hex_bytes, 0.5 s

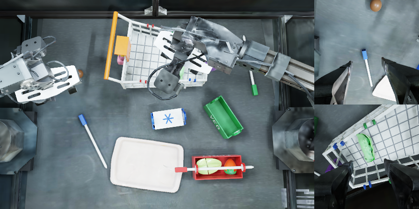R 74 701 215, -1 100 1, -86 -1 50, 48. L -252 711 126, -1 100 2, 94 0 35, 48. Camera 862, 1 99 14, 100 -1 0

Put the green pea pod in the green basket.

7568388FE7EB8006373AC80080080080080080037B
